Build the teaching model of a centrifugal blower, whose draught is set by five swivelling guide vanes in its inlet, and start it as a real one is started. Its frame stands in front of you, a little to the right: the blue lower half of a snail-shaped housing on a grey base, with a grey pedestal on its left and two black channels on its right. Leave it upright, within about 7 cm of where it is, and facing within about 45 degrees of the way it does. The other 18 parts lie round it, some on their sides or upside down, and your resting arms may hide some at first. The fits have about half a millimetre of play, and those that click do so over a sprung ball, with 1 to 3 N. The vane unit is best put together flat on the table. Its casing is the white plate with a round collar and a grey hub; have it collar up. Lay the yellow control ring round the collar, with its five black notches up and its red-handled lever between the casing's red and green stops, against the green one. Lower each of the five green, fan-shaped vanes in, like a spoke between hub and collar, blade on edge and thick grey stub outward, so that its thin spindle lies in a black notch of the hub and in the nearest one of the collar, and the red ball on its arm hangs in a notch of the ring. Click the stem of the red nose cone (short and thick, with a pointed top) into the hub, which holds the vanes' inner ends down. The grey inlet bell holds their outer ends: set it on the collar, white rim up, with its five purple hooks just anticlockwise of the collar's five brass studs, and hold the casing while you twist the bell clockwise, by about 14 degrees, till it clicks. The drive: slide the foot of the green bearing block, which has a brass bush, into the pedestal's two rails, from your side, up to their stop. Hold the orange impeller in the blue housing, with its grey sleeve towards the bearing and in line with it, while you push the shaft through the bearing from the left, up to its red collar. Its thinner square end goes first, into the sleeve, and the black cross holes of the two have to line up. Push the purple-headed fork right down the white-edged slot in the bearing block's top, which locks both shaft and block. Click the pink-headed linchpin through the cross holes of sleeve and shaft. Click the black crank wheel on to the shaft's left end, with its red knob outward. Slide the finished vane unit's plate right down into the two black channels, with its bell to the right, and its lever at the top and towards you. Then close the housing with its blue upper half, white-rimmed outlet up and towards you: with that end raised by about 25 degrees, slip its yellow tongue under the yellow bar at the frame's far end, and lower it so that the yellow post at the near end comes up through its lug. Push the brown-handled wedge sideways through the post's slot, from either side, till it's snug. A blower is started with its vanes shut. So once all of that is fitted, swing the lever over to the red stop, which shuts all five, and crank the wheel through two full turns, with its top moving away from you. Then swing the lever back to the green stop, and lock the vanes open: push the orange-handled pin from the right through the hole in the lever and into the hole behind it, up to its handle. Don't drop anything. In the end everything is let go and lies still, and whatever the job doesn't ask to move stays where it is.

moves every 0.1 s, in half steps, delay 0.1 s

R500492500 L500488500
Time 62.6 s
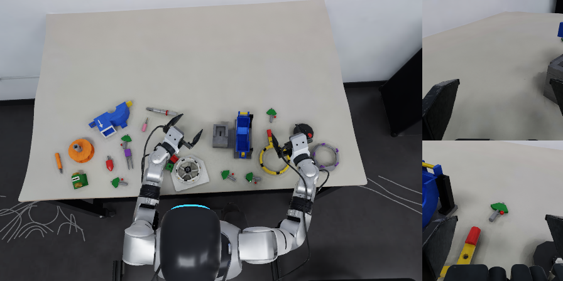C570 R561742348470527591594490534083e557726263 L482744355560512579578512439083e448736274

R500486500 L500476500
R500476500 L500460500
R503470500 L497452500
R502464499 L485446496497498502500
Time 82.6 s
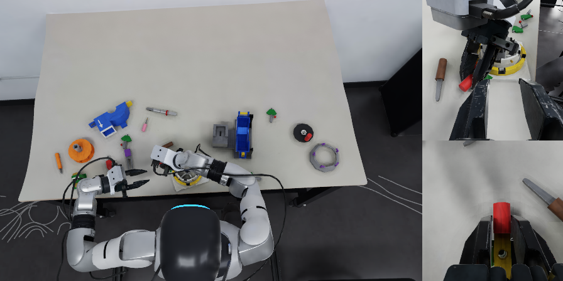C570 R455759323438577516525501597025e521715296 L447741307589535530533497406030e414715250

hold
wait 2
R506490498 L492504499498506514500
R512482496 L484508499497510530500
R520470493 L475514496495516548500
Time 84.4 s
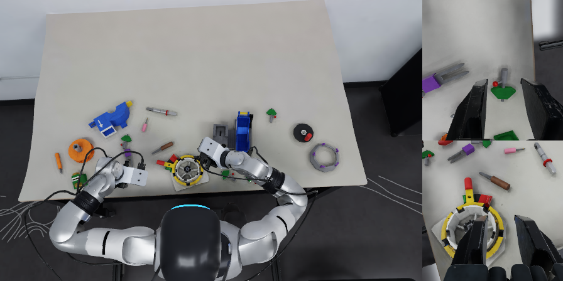C570 R491731326424555535542500591025e558712283 L427749304494600502483501401030e410696263

R539448506508506519500 L480528502501504519500e502500513
R530462503506506515500 L486524505503500510500e501494509
R525470504505504511500 L491520504502500506500
R512480503503502508500 L497516500
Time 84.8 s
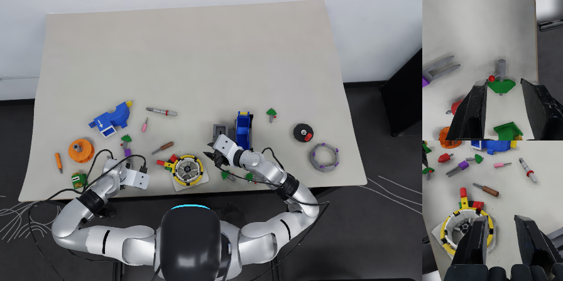C570 R496726326422548539545500589025e562710278 L425753304488599502482499402030e410697265

R507488503 L496506505
R504496502 L497502507
R504498502 L497500507
R504498502 L497500507
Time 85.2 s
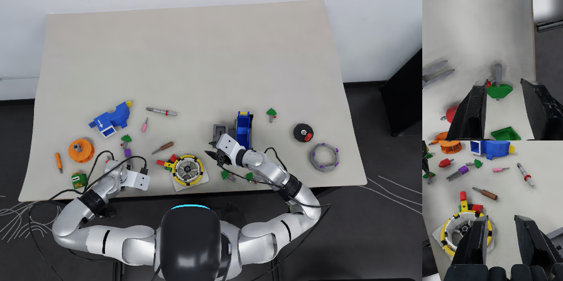C570 R496724326421547539545500590025e563710278 L425754303488599501482499402030e410697265

R504498502 L497500507
L497498507
L499498506
hold
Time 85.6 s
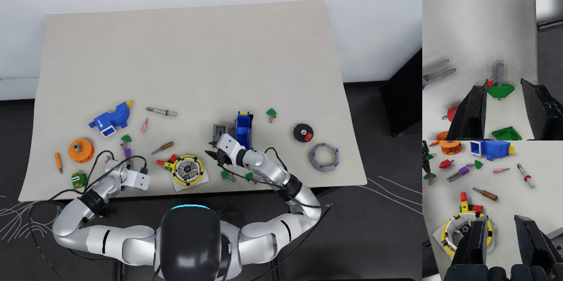C570 R496724326421547539545501589025e563710277 L425753304488599502482500402030e410698265

hold
hold
L498512501
L497522502
L496528501
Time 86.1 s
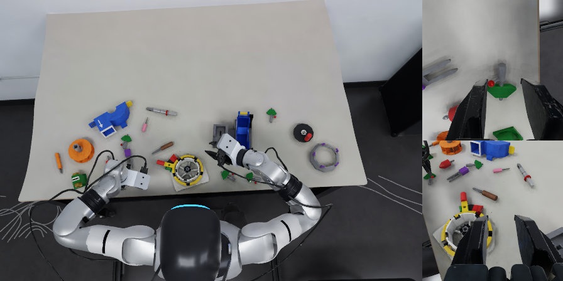C570 R496724326421547540545501589025e563710277 L425755305488599502483500402030e411698265

L497518500
L497516500
L497516500
L496518498500498500500
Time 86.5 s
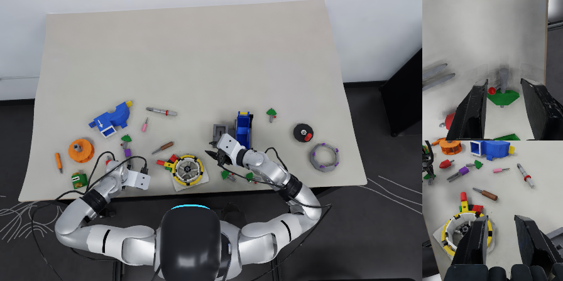C570 R496724326421547540545501589025e563710277 L424759305487599502483500401030e411700265

L496518498
L497518500
L499514498e502496506
L499508498e501492504
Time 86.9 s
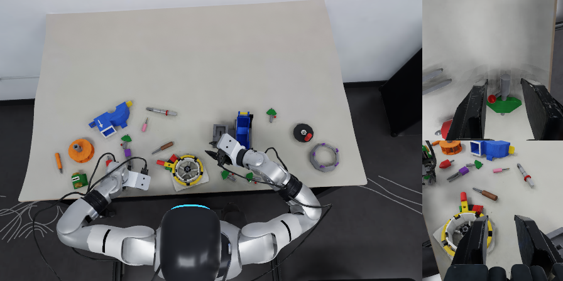C570 R496724326421547540545501589025e563710277 L424761306487599503483501401030e411701266

L501504494
L501504492
hold
hold
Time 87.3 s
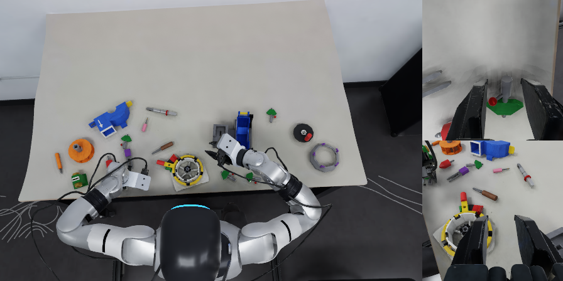C570 R496724326421547540545501589025e563710277 L424761305487599503483501401030e411700266

hold
hold
L499500498500500500469
L500500500500500500469
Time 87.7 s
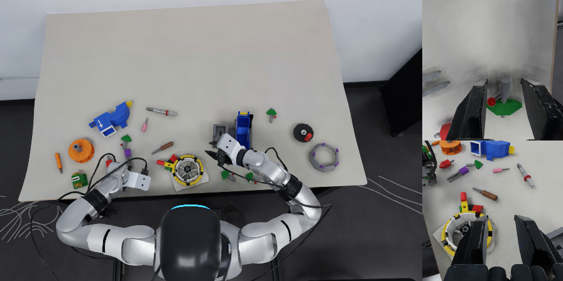C570 R496724326421547540545501589025e563710277 L424761305487599503483501401012e411700266

L500500500500500500483
L500500500500500500493
L500500500500500500493
L500500500500500500493
R507494500500500500494 L500488500
R513490501502500499494 L500476500
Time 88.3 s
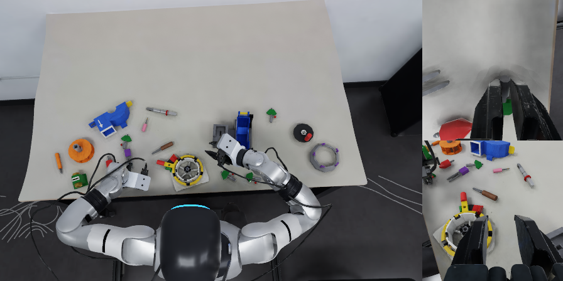C570 R497724326421547540545501589022e563709277 L424761305487599503483500401008e411699266

R521480502 L501454504501496494493
R524476502 L504442509502492489493
R527472503 L510430517502480472493
R530470503503498500500 L516426523504470458493
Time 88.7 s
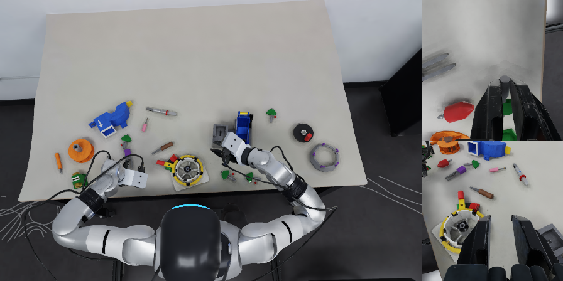C570 R501721327422547540545499589019e565707276 L424752305493600502488501401008e410695265

R531468505 L525424531505458445493
R532468507504498499500 L533424535504454440493
R527472507506498498500 L543430538504452438493
R525476507506500498500 L543432538504452438493
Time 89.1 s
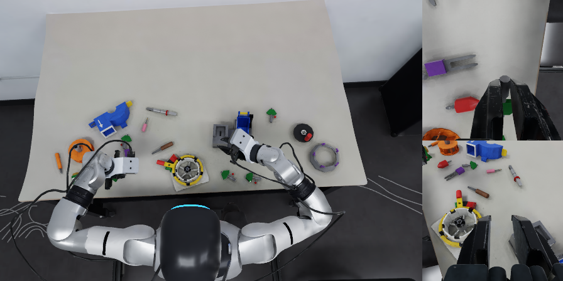C570 R507716327421547540544497590019e567703274 L429741310524597505515502401008e410692264

R517484507508500497500 L550438538504452438493
R516488508506500495500 L554440540506450436493
R506496508506498495500 L558446539504450438493e499494496
R501502509506500495500 L563446539504450438493e500494493
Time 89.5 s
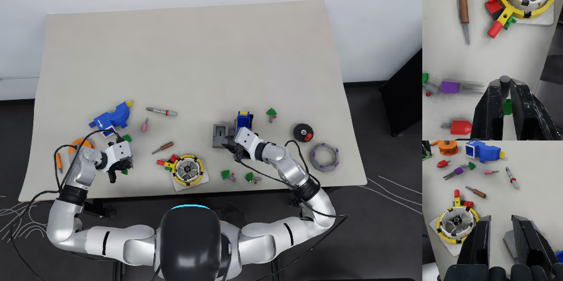C570 R509714328422547541543494590019e568701273 L438732316554582518542493410008e410692263

R493510507508500494500 L567450538503452436493
R486514505506498495500 L569456537503452436493
R479518505506498495500 L577454541506452436492
R476520508506500495500 L581454540506452436492
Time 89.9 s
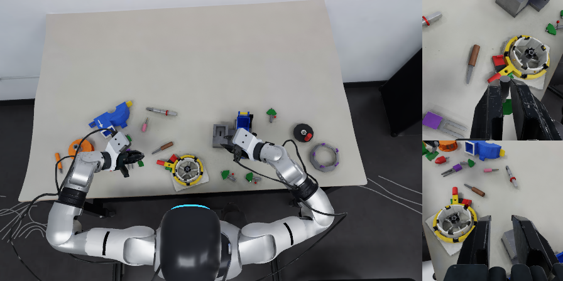C570 R506716329422548541542491590019e567703274 L450727323571557541564472429008e410695262

R475522506505500496500 L587456541508454435492
R476522508 L588456543508454435492
R479520508 L589462542508452435492
R480518510 L589466542507452438492
